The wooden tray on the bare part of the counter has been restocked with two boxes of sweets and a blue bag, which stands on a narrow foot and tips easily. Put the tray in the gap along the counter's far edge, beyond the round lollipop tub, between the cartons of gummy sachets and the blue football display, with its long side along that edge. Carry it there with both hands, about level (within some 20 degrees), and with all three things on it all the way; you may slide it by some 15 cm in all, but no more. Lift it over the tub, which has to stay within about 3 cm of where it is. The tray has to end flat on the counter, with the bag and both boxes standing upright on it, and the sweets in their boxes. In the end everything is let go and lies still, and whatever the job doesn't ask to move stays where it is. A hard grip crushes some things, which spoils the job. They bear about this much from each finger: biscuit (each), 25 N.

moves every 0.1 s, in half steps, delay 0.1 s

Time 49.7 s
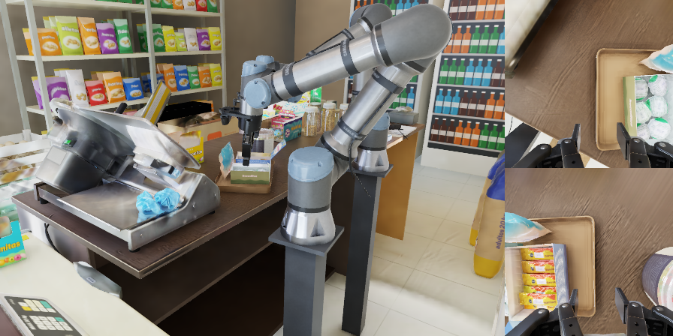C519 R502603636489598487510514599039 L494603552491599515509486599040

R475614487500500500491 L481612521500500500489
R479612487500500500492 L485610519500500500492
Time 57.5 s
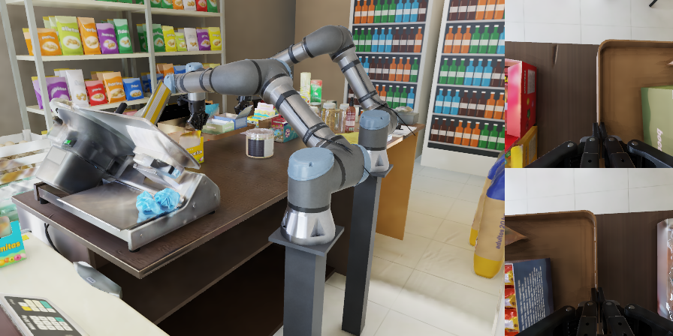C519 R483610746483598496560514579004 L437610684500598518560486579004

R502592500 L496588496
R504576500 L496572496
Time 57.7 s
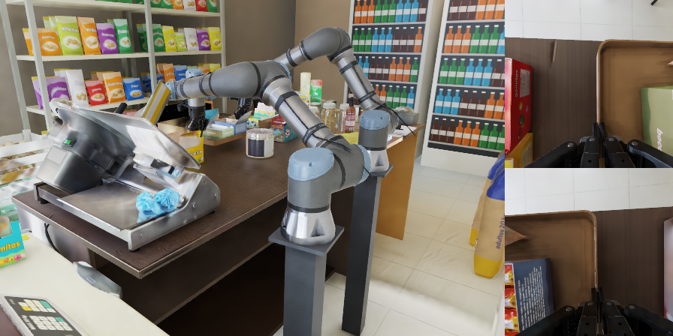C519 R483616746483598496560514579004 L437616684500598518560486579004

R504562500 L496560496
R504550500 L496548496
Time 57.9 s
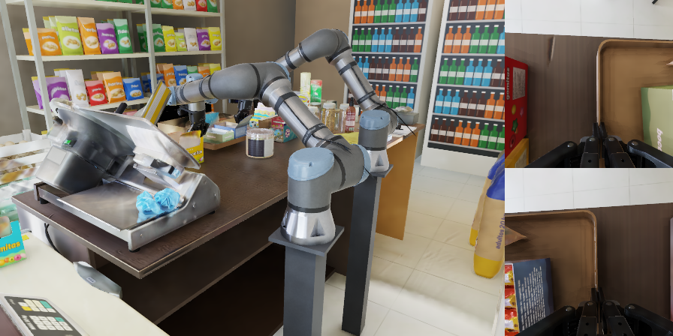C519 R483621746483598496560514579004 L437621684500598518560486579004

R504540500 L496538496
R504532500 L498530496
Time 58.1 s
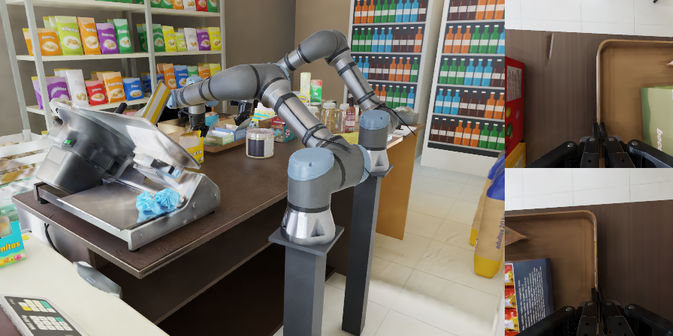C519 R483623746483598496560514579004 L437623684500598518560486579004

R504526500 L498524496
R504520500 L498516496
